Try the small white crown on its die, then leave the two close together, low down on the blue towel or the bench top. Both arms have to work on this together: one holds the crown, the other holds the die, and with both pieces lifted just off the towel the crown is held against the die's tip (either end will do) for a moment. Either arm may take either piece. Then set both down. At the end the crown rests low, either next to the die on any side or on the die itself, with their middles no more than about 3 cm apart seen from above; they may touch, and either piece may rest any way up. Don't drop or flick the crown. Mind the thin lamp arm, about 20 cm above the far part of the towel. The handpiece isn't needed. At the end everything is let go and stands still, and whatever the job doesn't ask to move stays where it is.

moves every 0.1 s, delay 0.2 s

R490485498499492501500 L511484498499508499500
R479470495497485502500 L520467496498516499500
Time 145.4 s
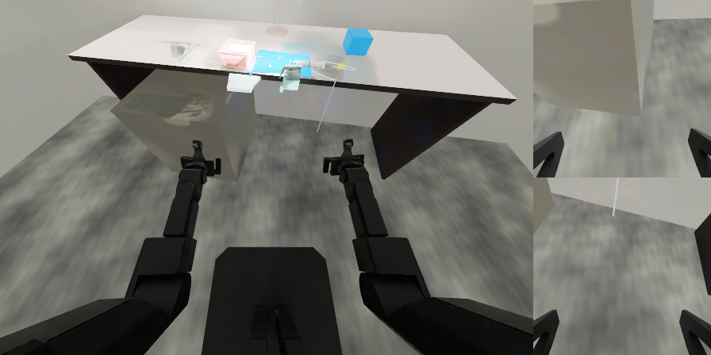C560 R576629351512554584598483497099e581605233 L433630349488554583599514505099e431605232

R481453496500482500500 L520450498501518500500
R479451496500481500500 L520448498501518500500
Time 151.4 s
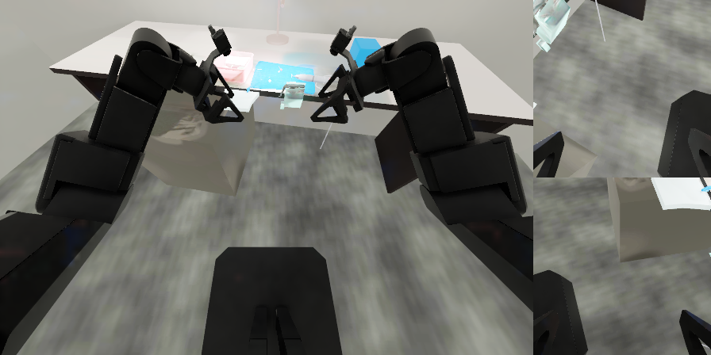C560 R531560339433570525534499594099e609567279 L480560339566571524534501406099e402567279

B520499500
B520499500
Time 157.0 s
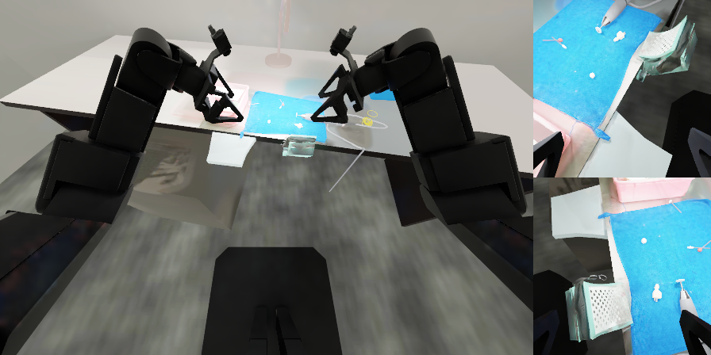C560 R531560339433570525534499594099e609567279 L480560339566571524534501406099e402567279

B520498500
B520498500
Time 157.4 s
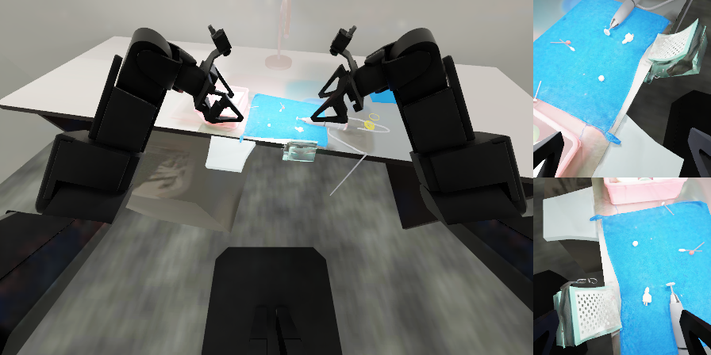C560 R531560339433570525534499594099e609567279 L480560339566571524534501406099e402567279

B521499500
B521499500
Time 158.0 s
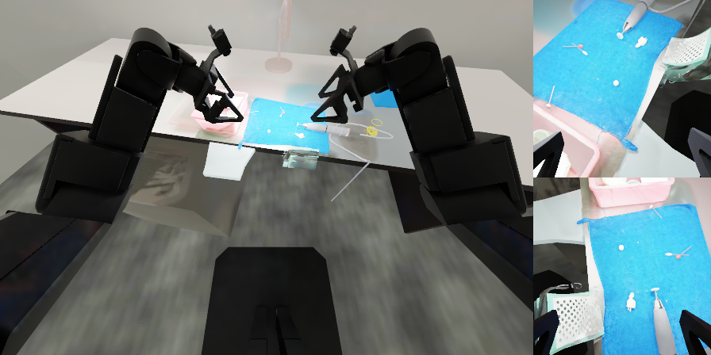C560 R531560339433570525534499594099e609567279 L480560339566571524534501406099e402567279

B515499500
B511499500
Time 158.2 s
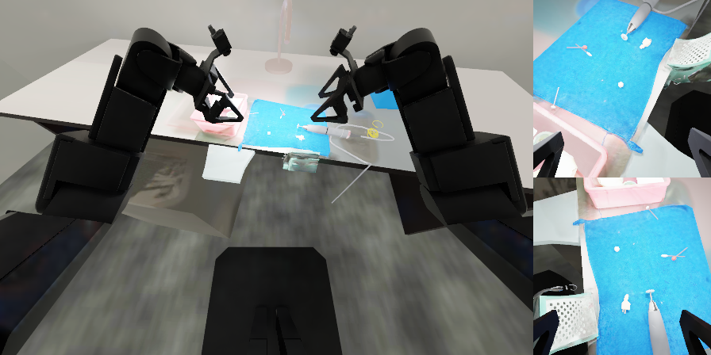C560 R531560339433570525534499594099e609567279 L480560339566571524534501406099e402567279

B506499500
hold
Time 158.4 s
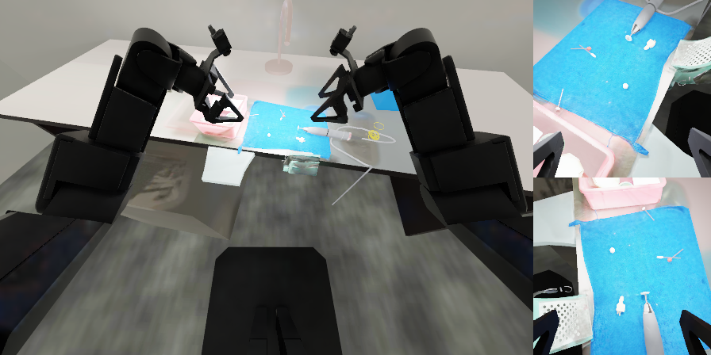C560 R531560339433570525534499594099e609567279 L480560339566571524534501406099e402567278

hold
hold
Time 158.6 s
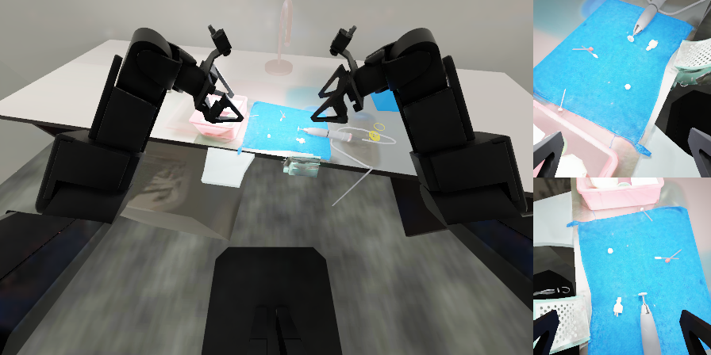C560 R531560339433570525534499594099e609567279 L480560339566571524534501406099e402567279

hold
R498511500499501498477 L510510503499503503475
R496522500498503496477 L520521505498506506475
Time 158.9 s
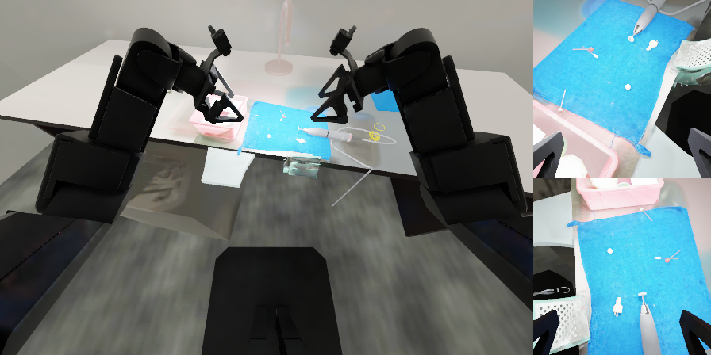C560 R531560339433570525534499594099e609567279 L480560339566571524534501406099e402567279

R494531498496503496489e507496496 L527528508496508507487e511486521
R492521496497501498500e511488499 L519515507498505504500e501479517
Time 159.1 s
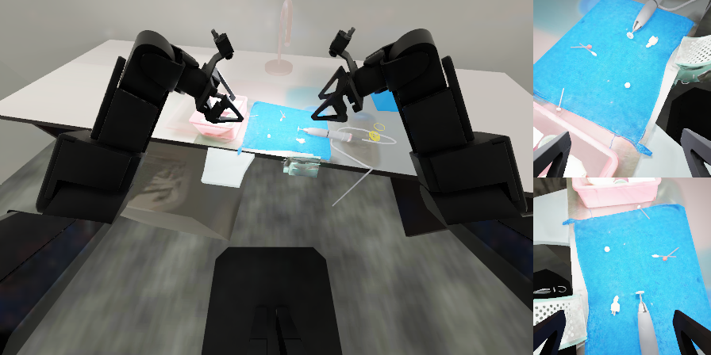C560 R532563341437573527537498593074e609567279 L483565340564574521531501405072e404566281

R501522497498502494478 L513516508498504506477
R502518502500504495478 L514523509498505508476
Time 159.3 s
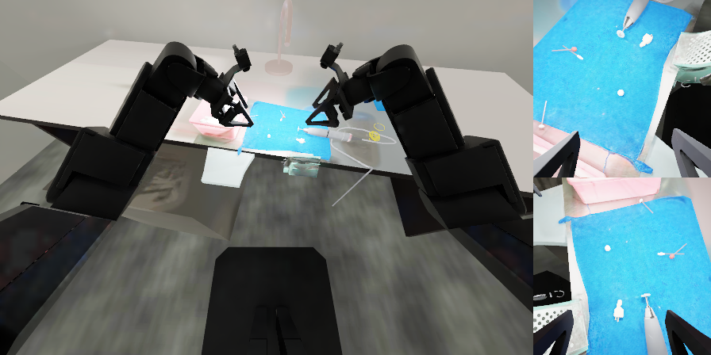C560 R529568339436573524537501593075e610567278 L488569340564575517526500403073e406565283

R496523499498502496488e505493501 L522527509497506508487e515484521
R494520496497501497500e507488502 L521516505498505504500e508479519
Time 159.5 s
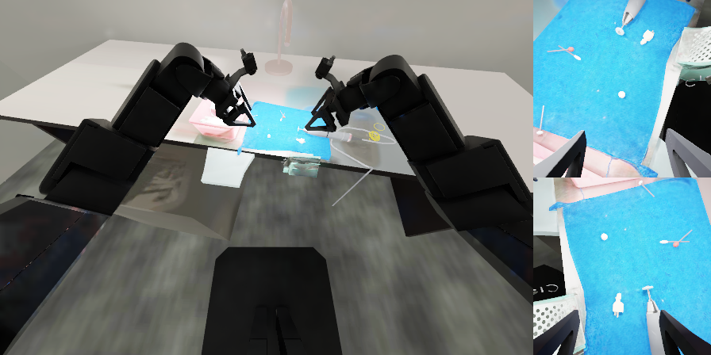C560 R530572341441576527541499591051e611566278 L490573342559579514522501403047e407561287

R501518496498501495478 L510512507500504506477
R503508503501502497478 L508513507500503505476
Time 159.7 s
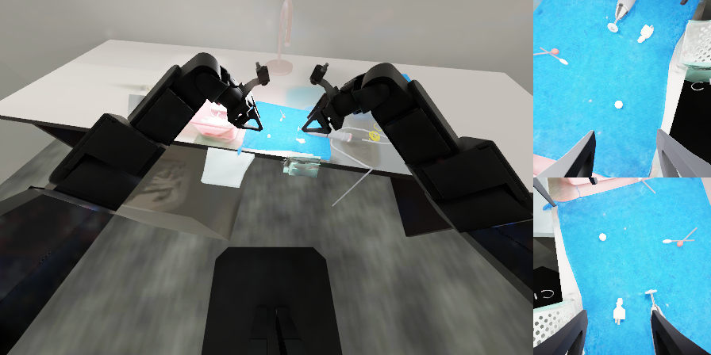C560 R528577339441577525541502591052e612565278 L495577342558581510518499402048e409560290

R500509501500502498488 L510515506499502504487
R498511499499501498500e504492503 L514509503499503503500e508483513
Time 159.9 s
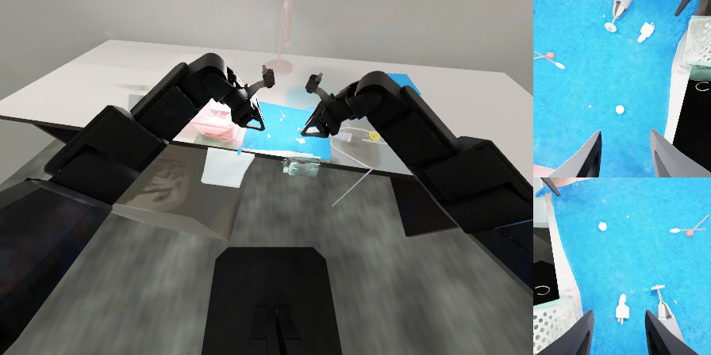C560 R528580339444579525542501591035e612564279 L496579343555583509516500401030e410557292

R497510498498501498500e504489504 L510506505500502503500e504478513
R503509499499501497500 L503503506500502503500
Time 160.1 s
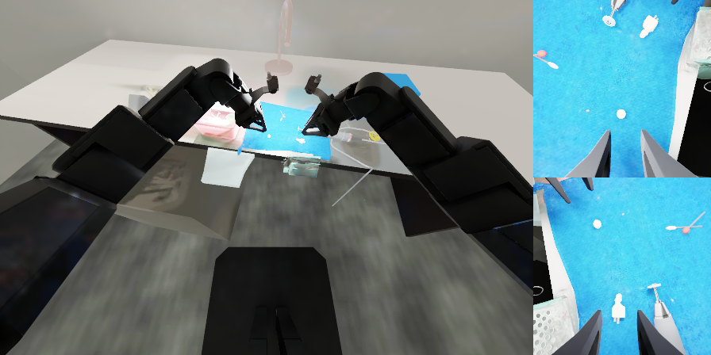C560 R527582340444579526544501590028e613563279 L500583343554584507513499401024e413555295

R503502502500501499500 L501505505499501502500
R503503501 L504507502
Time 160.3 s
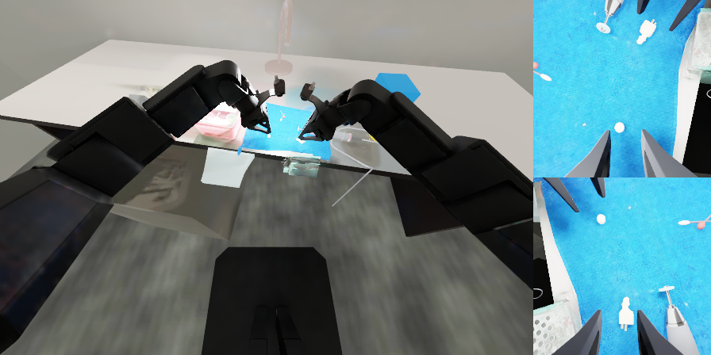C560 R527584339446580525544501590028e613562280 L501583344552585507512501401024e414552296

R502505501499501498500 L507504502499501501500
R502507501e503492503 L509503502500502501500e507488509
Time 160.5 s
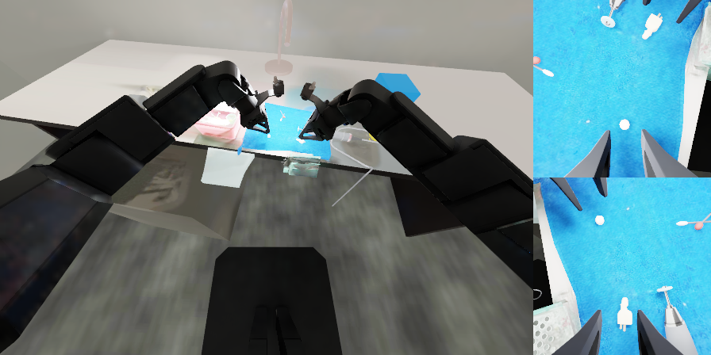C560 R527584339446580525544501590028e613562280 L500585344551586506512500401024e414552297

R500505501e503492503 L506502503e504487508
R504501501 L500499504
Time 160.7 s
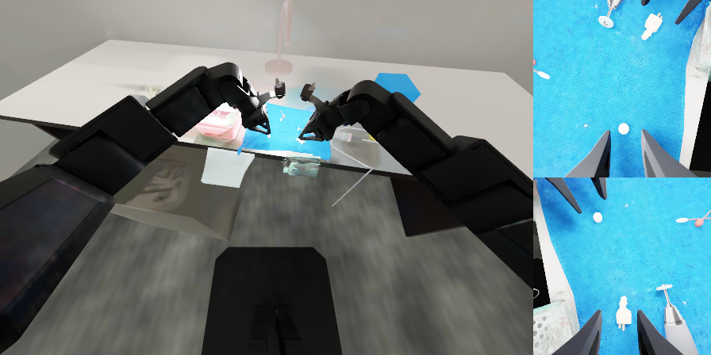C560 R526586339447581525545502590028e613561280 L503586344551586505510499400024e415551298

R505499502 L500499503
R504499502 L500499502
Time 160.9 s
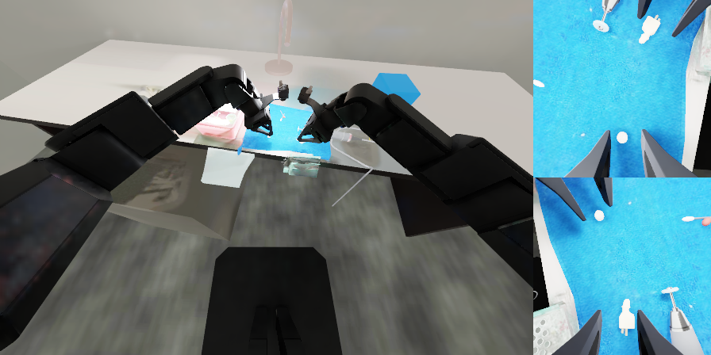C560 R526586339448582525544501590028e613561280 L503586344550586505509500400024e415549299

R504499501 L500498502
R503499501 L500498502
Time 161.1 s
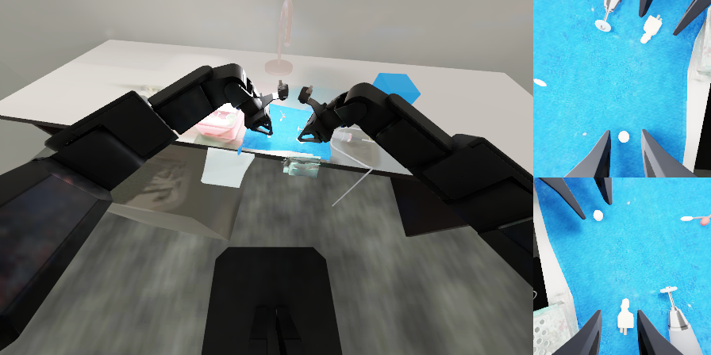C560 R526586339448582525544501590028e613561280 L503586344550586505509500400024e415549299

R502499501 L500498502
L500498501
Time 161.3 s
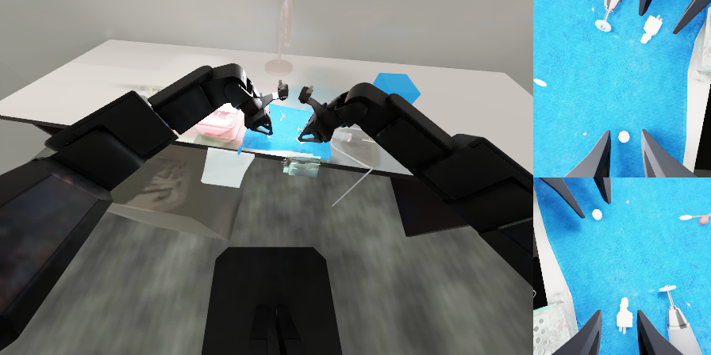C560 R527586339448582525545501589028e613560280 L503586345550586505509500400024e415549299

hold
hold
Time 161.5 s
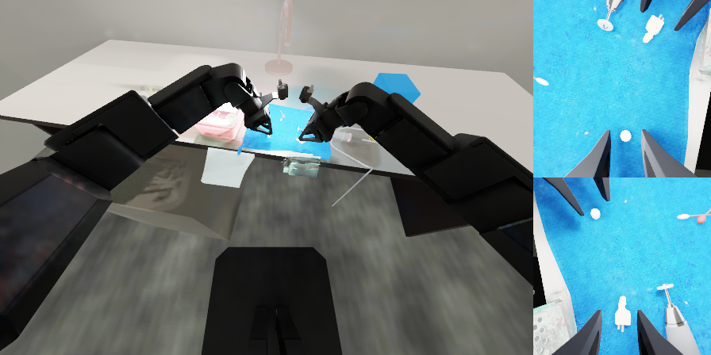C560 R527586340448582525545501589028e614560280 L502586345550587505510500400024e415549299

hold
R502504500500499500500 L500504499
R502507500501498500500 L500508499499501500500
R503509500 L499511499
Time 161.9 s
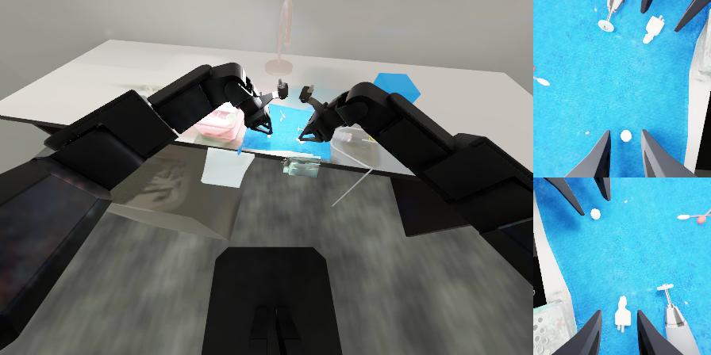C560 R527586339448582525544501590028e614560280 L503586345550586505510500400024e415549299

R503508500500499499500 L498511499
R501507499 L500510498
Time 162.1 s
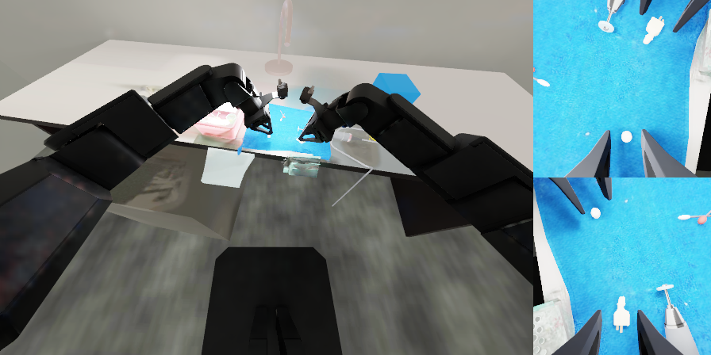C560 R528587340447581525543500590028e614560280 L502587345551586504509500400024e415549299

R501509499 L500512498
R500509499 L500514497
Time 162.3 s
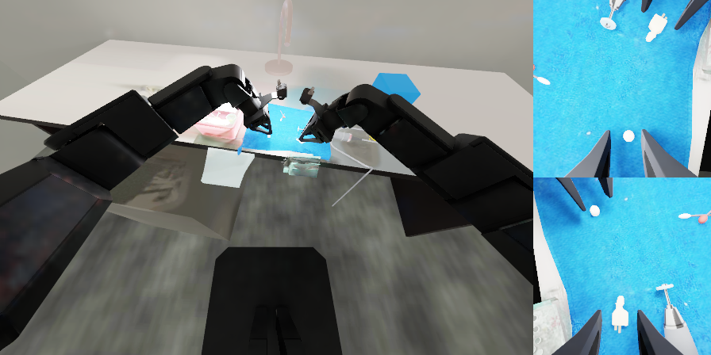C560 R528588340447581525543500590028e614560280 L502587346551586505509500400024e415549299

R500510498 L500514496
R500509497 L501513496e501502500
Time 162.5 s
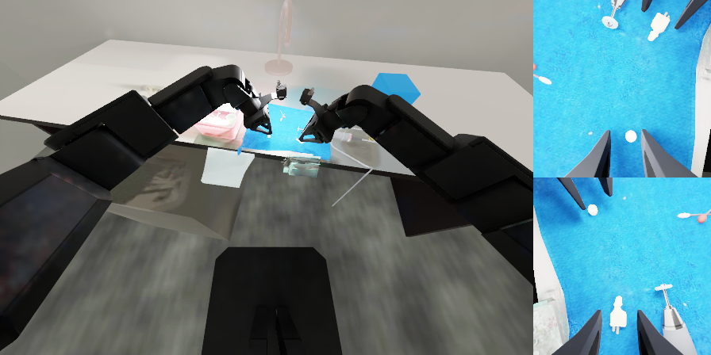C560 R528588340447581525543499590028e614560280 L502587346551586505510500400024e415549299

R499506497 L501510496e501501500
R499505497 L499507497
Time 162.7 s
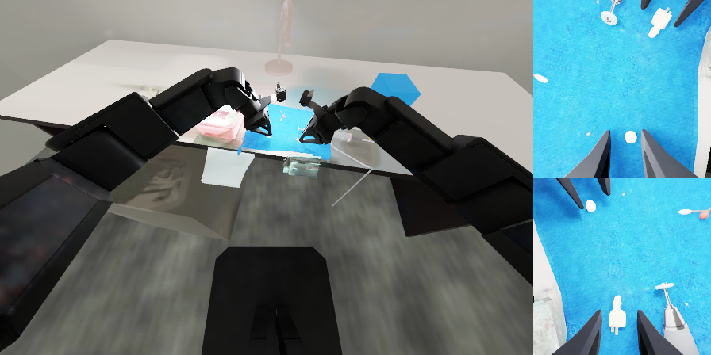C560 R528589340448581525543500590028e614560280 L502589346551586505509500400024e415549299

R499504498 L499504499
R499504498 L499504499
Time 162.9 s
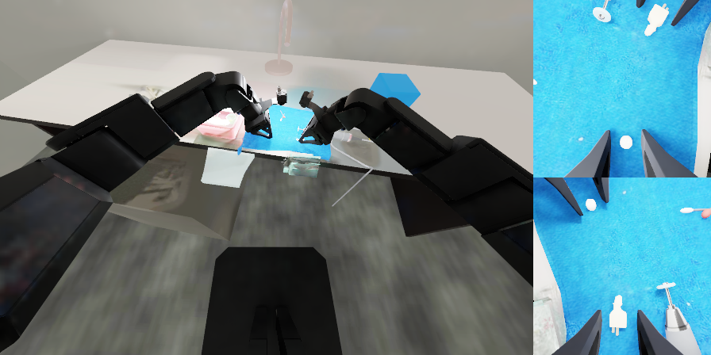C560 R528590340448581525543500590028e614560280 L503590345551586504509499400024e416549299

R500504498 L499504499
R499503498 L499503500
